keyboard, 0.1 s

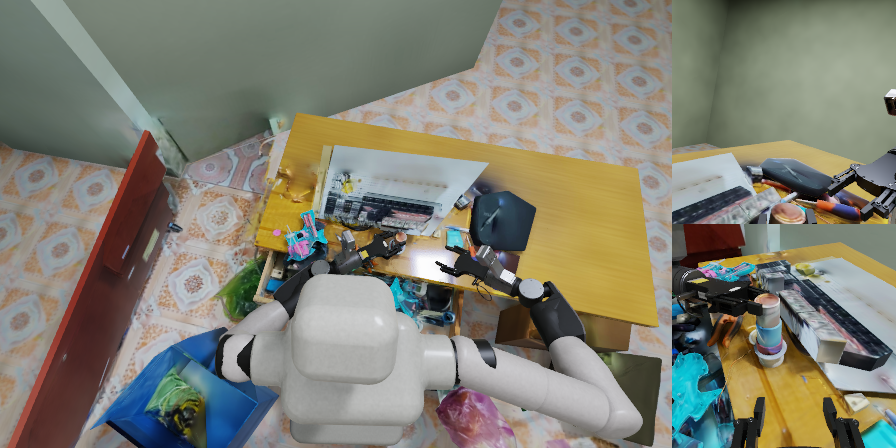R 327 1072 337, -73 42 54, 59 0 81, 54. L 180 1057 392, 91 -9 41, 39 -21 -90, 37. Camera 1289, -2 92 39, 100 2 0

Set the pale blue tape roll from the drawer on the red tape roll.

L> f1 i1 z18
